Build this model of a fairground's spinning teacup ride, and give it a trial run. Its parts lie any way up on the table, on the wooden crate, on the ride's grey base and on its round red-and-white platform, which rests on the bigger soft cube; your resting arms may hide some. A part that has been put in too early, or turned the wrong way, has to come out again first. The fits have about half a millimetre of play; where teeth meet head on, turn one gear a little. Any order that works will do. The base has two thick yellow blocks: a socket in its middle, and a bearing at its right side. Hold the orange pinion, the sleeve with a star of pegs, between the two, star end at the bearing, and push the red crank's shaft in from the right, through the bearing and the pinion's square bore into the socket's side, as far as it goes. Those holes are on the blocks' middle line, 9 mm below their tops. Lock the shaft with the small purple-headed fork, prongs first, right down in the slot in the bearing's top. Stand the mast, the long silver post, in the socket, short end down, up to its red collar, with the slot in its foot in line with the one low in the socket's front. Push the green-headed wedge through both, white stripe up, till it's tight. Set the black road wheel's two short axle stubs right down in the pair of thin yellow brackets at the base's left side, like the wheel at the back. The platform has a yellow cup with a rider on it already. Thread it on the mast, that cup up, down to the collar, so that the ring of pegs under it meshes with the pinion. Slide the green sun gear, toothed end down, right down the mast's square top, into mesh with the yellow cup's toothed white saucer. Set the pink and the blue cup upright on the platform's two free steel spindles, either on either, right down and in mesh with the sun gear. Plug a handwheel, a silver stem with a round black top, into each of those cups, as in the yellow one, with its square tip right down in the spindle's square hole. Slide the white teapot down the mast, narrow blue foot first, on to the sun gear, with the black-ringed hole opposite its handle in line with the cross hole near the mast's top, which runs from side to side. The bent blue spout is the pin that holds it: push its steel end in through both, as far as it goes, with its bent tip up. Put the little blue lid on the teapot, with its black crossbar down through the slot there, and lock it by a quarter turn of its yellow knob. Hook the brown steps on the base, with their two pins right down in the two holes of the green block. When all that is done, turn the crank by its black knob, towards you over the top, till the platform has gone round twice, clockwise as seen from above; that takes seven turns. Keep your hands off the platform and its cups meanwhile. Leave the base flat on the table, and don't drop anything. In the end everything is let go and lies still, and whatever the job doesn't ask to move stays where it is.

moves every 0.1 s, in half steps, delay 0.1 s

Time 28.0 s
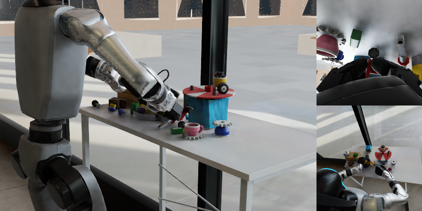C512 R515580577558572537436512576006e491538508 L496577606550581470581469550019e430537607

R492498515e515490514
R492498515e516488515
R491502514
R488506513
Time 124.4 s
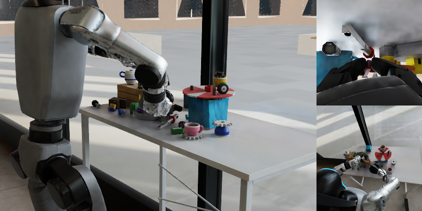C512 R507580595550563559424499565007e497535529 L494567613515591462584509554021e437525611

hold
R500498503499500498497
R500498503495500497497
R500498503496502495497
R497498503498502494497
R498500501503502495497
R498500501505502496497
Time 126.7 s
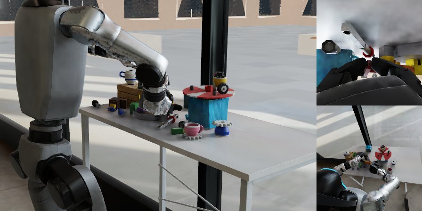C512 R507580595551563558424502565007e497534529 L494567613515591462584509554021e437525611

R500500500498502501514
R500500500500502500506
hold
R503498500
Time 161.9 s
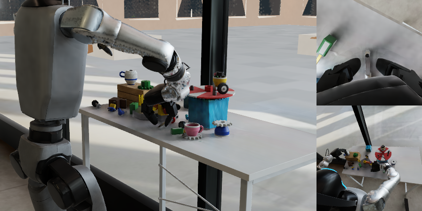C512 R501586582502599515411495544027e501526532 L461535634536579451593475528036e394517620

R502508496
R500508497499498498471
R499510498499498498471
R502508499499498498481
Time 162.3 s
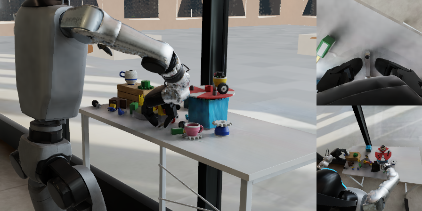C512 R501587582502599515410495544015e500527533 L461535634536579451593475528036e394517620

R503506497
R502506496
R502506496
R500506497
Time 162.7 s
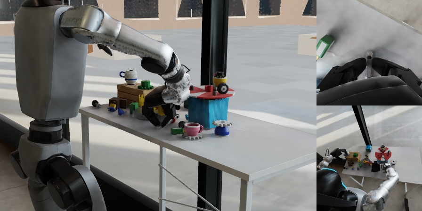C512 R501587583501599516410494544008e500527533 L461535634536579451593475528036e394517620

R502506496
R499506496
R499506496
R500506497
R502506496
R502506496
R500506494
R498498473
R496492450
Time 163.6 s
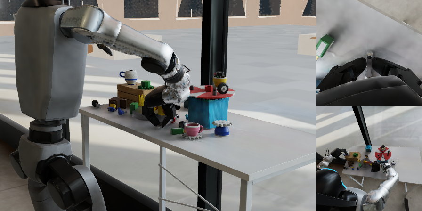C512 R502587582502599516410495544008e500527532 L461535634536579451593475528036e394517620

R493492458
R486488469
R491486471
R494486463503500503496
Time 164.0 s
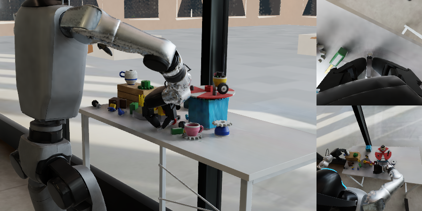C512 R502586574503599514411497545008e502525525 L461535634536579451593475528036e394517620

R490490479
R491492484
R494492487
R495492483
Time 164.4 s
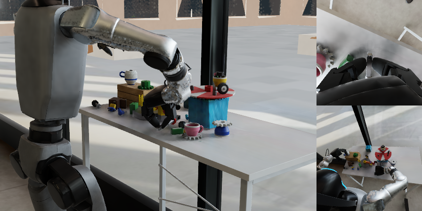C512 R501584569502599514411496545008e502523520 L461535634536579451593475528036e394517620

R494492484
R495492486
R495494486
R495494486
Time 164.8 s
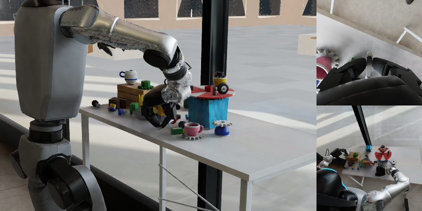C512 R501583567502599514411495545008e502521518 L461535634536579451593475528036e394517620

R495496488
R495498494
R496500498
hold
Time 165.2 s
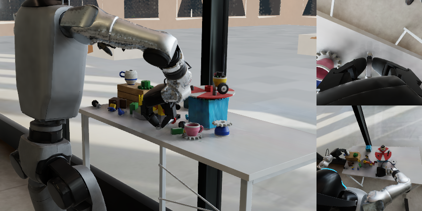C512 R501583565502599515411495545008e502521516 L461535634536579451593475528036e394517620

hold
R490488501505500506496
R481478503509502513496
R470462508513504524496
R462450514515506529496
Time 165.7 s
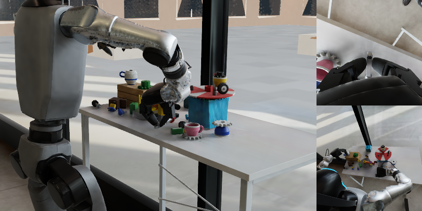C512 R499581565498599517411491545008e502520515 L461535634536579451593475528036e394517620

R455434518519508537496
R452422524523508541496
R447402530529510549496
R441388536533510556496
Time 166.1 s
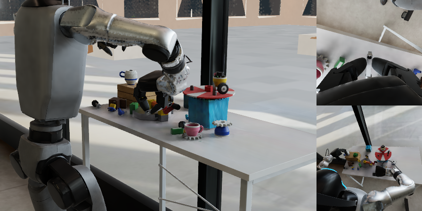C512 R491568568477593529419465547008e502516511 L461535634536579451593475528036e394517620

R445368546538514562496
R448356550541514565496
R465348557544518568496
R478344559545518570496
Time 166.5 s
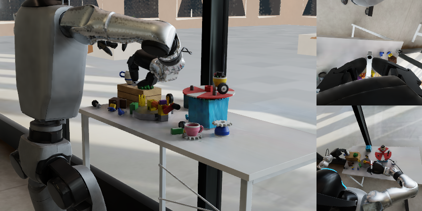C512 R483548575453575548439434544008e501514508 L461535634536579451593475528036e394517620

R500348564543524571496
R513350566542526572496e506516519
R533364572536528575496e506524532
R548376573530530574496
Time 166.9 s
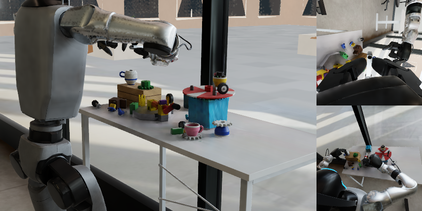C512 R484521588438532571484405529008e502515512 L461535634536579451593475528036e394517620

R564402577519532576496
R574424579510532579496
R571458581498528579496
R568482581489526579496
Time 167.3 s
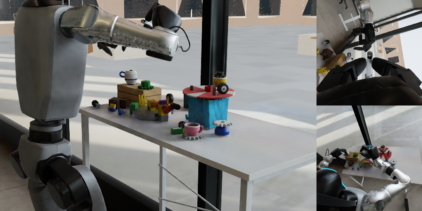C512 R495508602445499583533408521008e503519522 L461535634536579451593475528036e394517620

R554514577478520575496
R543534574474514573496
R524554561467508566496e485526550
R509562550466502562496
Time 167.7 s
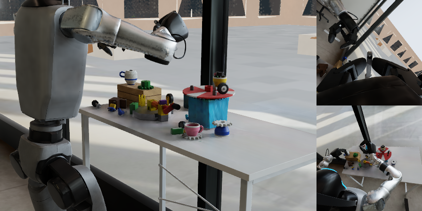C512 R502513614454492588568432529008e502522531 L461535634536579451593475528036e394517620

R495568534465498552496
R487572525467494547496
R478572511469490540496
R474568504471488536496
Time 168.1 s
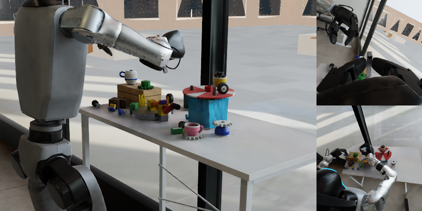C512 R501530621454499589585469543008e499527537 L461535634536579451593475528036e394517620

R475560495474488528496
R472554492477488523496
R481544493486492515496
R486538496494494508496
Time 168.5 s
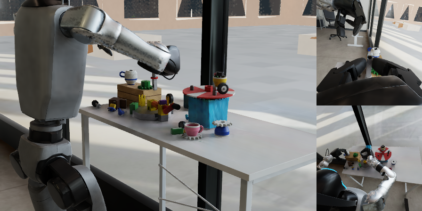C512 R497540619450504586585487550008e499529537 L461535634536579451593475528036e394517620

R491526502
R495516504
R497502505
R498494504
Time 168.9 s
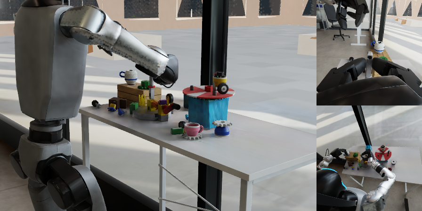C512 R496546619449506586585492552008e497531537 L461535634536579451593475528036e394517620

R497490505
R495490504
R495490504
R495488504
R495490504
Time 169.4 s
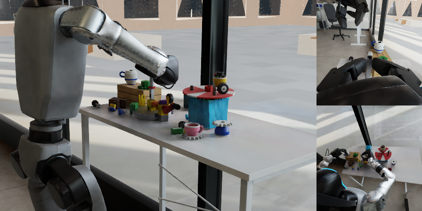C512 R497546619449505586585491552008e497531537 L461535634536579451593475528036e394517620

R497492503
R497492503
R498494501
R501496502
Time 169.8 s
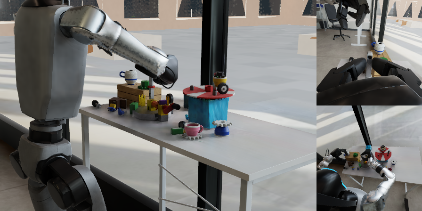C512 R496546619448505585585490552008e497531537 L461535634536579451593475528036e394517620

R501496502
hold
hold
hold
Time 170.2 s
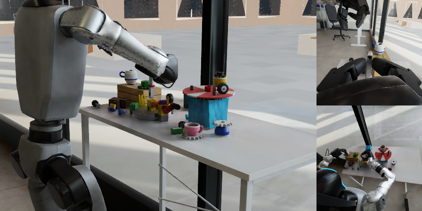C512 R496545619448504585585490552008e497531537 L461535634536579451593475528036e394517620

hold
R504506499497508503496
R506512498495514504496
R503514497495512504496
R497516497495506504496
R497514497
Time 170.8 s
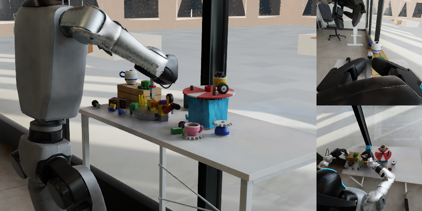C512 R497546619453505588588491547008e497532537 L461535634536579451593475528036e394517620

R497516497
R497520497
R499524498
R500524497
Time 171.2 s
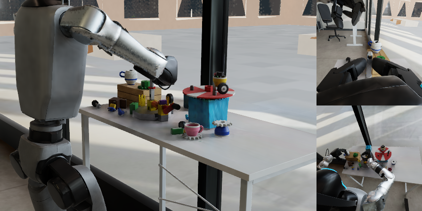C512 R497547619453505588588492547008e496532537 L461535634536579451593475528036e394517620

R499528496
R499532496
R500500500500500500496
R500500500500500500496
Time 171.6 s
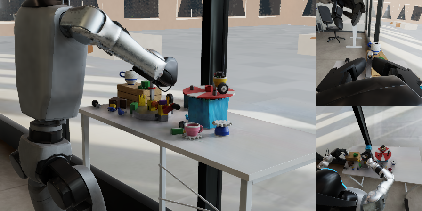C512 R497547620453502588588490547008e496533538 L461535634536579451593475528036e394517620

hold
hold
hold
R499504498
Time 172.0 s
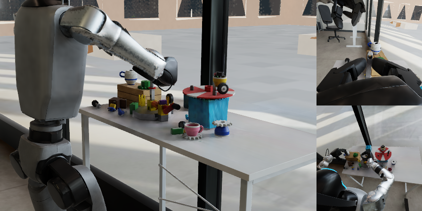C512 R497547620453502588588490547008e496533537 L461535634536579451593475528036e394517620

R499504498
R501508492504502502496
R500514484508504503496
R499510487508498503496
R499504493504492499496
R502502499502492499496
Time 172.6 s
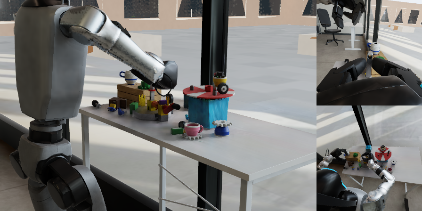C512 R497548618454498589588490546008e495535536 L461535634536579451593475528036e394517620

R503502500499494498496
R501504502499504498496
R498502504499512498496
R495502504499516498496
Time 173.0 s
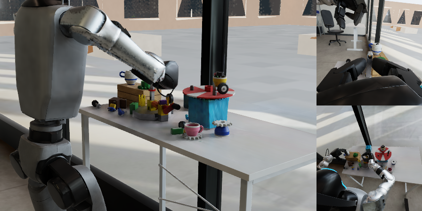C512 R497549618453497588588490546008e495535536 L461535634536579451593475528036e394517620

R493500501499516498496
R495500497500506500496
R495500494500498500496
R498500494500486500496
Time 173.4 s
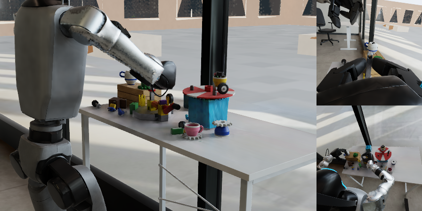C512 R497549618460498592591489540008e494536536 L461535634536579451593475528036e394517620

R500500494500478500496
R503502497500480500496
R506502500499484498496
R501502504499498498496
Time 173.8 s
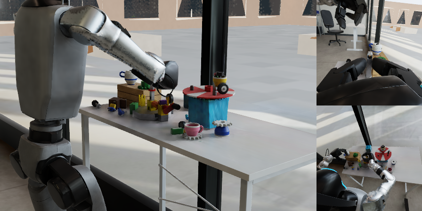C512 R497548618451497587587490548008e495535535 L461535634536579451593475528036e394517620

R498504504497510497496
R497502503499512498496
R497502500499506498496
R497502500
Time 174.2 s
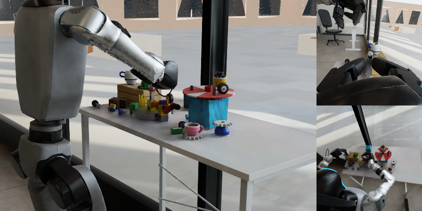C512 R497549618454497589589490545008e495535536 L461535634536579451593475528036e394517620

R497502500
hold
R497502500
hold
